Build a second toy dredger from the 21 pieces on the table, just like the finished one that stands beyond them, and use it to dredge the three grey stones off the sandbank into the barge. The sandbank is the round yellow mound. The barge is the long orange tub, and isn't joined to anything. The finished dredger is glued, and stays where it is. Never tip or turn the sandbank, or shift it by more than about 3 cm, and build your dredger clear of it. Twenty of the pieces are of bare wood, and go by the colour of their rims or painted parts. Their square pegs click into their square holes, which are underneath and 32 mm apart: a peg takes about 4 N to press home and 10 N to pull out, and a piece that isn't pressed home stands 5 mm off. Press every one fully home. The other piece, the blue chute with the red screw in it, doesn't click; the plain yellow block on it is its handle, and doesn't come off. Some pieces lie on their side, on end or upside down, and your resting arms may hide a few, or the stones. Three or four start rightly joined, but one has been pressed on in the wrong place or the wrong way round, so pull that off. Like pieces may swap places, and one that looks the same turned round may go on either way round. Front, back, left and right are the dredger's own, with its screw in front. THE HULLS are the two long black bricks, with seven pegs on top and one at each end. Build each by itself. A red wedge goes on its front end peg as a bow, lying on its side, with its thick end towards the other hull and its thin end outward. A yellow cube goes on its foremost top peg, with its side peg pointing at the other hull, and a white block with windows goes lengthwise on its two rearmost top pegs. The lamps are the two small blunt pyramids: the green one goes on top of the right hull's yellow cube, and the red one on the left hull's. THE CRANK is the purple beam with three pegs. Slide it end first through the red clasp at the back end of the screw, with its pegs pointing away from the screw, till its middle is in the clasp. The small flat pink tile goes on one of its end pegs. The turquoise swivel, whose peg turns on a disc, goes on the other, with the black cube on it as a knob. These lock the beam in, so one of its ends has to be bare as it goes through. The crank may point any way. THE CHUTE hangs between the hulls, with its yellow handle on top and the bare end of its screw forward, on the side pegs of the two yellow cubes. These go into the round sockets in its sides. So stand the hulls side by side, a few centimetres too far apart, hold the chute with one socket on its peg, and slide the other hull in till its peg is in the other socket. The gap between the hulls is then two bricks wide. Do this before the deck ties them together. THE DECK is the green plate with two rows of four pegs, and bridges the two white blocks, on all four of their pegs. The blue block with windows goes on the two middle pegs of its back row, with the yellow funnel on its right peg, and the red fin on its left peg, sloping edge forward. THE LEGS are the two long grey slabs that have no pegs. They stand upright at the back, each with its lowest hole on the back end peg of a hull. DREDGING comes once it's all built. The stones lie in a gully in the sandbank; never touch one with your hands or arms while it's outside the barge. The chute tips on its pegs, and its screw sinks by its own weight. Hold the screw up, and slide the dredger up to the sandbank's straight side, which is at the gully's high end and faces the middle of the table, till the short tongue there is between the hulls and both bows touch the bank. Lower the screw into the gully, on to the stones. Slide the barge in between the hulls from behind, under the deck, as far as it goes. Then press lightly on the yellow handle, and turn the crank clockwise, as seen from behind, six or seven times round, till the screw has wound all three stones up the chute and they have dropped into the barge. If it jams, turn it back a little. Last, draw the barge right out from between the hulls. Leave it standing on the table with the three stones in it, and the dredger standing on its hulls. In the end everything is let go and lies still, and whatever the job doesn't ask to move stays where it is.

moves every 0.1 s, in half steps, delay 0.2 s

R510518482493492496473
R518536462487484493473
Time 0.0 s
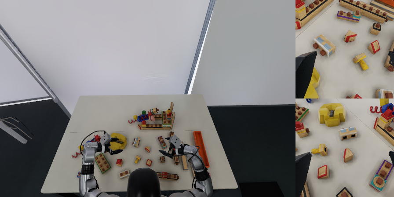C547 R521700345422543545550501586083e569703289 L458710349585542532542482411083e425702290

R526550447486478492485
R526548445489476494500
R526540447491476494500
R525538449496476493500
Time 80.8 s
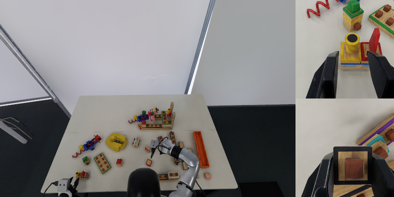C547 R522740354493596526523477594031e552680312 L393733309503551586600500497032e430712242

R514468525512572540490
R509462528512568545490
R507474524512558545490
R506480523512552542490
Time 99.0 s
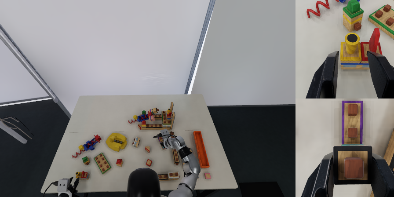C547 R528737364482589543593500538031e555693309 L393733309503551586600500497032e430712242

R499488504
R499490504
R499490504
R499492504
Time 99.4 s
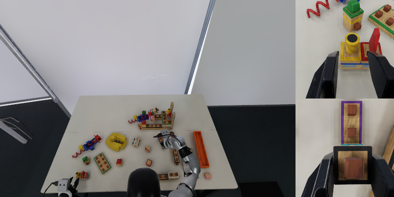C547 R528736364482588543593500537031e555693309 L393733309503551586600500497032e430712242

R499494504
R497496503
hold
hold
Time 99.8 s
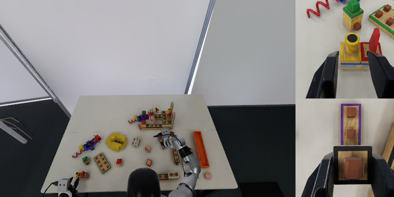C547 R528736365482588544593500537031e555693309 L393733309503551586600500497032e430712242

hold
R501506501499500499490
R503512500
R507518501499500496490
R506516500
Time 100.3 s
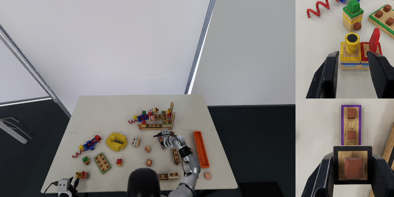C547 R528735365482588544593501537031e555693309 L393733309503551586600500497032e430712242

R506514497
R506508497
R506508497
R506508497
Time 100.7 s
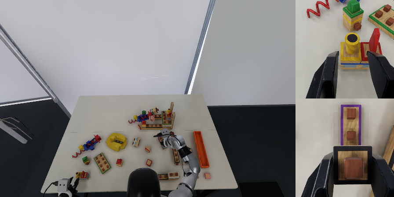C547 R528736365482588544593500537031e554693309 L393733309503551586600500497032e430712242

R506508497
R503508497
R501506499
hold
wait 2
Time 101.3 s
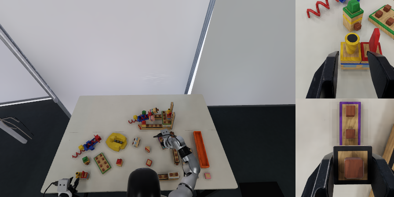C547 R528737365483588543593499537031e555693309 L393733309503551586600500497032e430712242

hold
R501502499
R504504499504502501490
R504506499
R500502500
R497500503
R499504501
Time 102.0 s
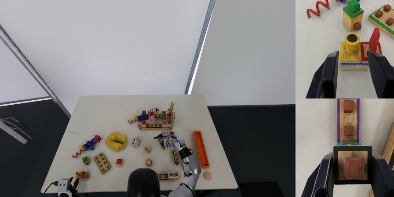C547 R529739365484588544593499537031e555695308 L393733309503551586600500497032e430712242

R499506501
R500508500
R503514494497500500490
R504518490494500500490
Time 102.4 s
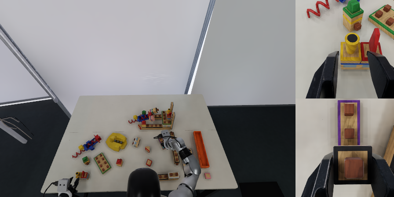C547 R528739365483587546593499536031e555695308 L393733309503551586600500497032e430712242

R506520486491500497490
R507524484491500497490
R507524484490500496490
R506522483491498497490
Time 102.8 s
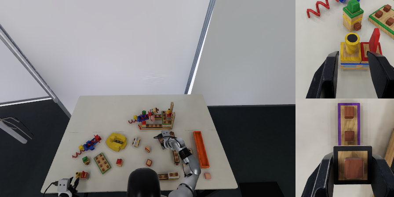C547 R528739366482587547593500536031e555695308 L393733309503551586600500497032e430712242

R506522483491498497490
R506522483493498496490
R506522483491500494490
R506522483490500496490
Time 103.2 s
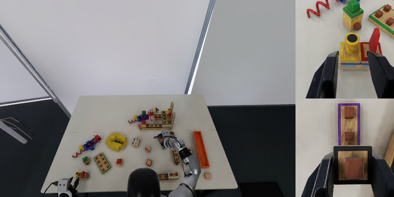C547 R528739366482587547593500536031e555695308 L393733309503551586600500497032e430712242

R506522483491500497490
R506522483491498497490
R506522483491498497490
R506522483491500497490
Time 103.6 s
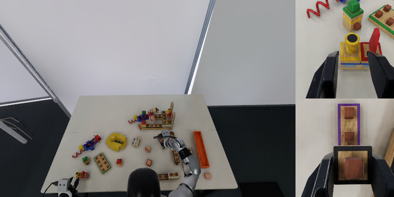C547 R528739366482587547593499537031e555695308 L393733309503551586600500497032e430712242

R506522483491500497490
R506522483491500497490
R506522483491500497490
R504510487493500499490
R501498493496500499490
R504494493
R500488494
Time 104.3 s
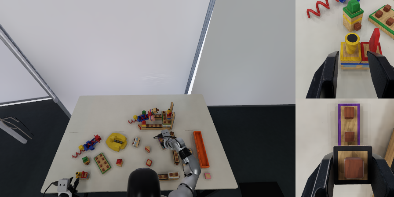C547 R528739366482587547593500537031e555695308 L393733309503551586600500497032e430712242

R503490494
R506490497
R503494500
R500500500
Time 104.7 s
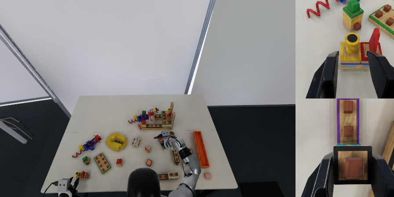C547 R529739365484588544593498537031e555695308 L393733309503551586600500497032e430712242

R499504499
R500506500
R500508500
R500508500
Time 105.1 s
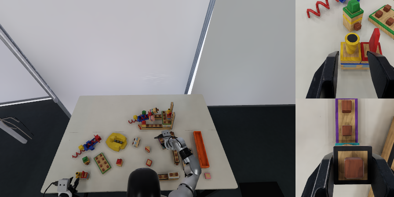C547 R530739365483588545593499536031e556695308 L393733309503551586600500497032e430712242

R503514494
R504518490496498499490
R504520487494498497490
R506524483490498496490
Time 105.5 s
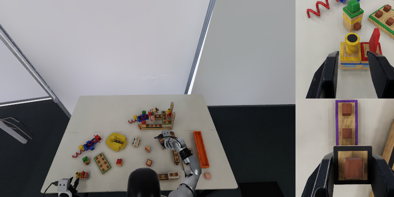C547 R529739365482587546593500536031e556695308 L393733309503551586600500497032e430712242

R506524483490500496490
R506522483490500496490
R506522483491500497490
R504522482491498497490
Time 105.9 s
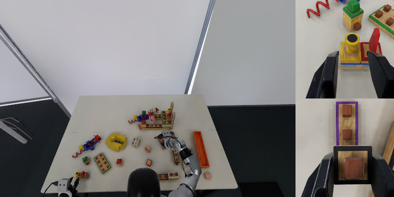C547 R529739366482587547593500537031e556695308 L393733309503551586600500497032e430712242

R503522483491500497490
R504522482491500497490
R506522483491500497490
R506522483491500497490
R506522483491500497490
R506522483491500497490
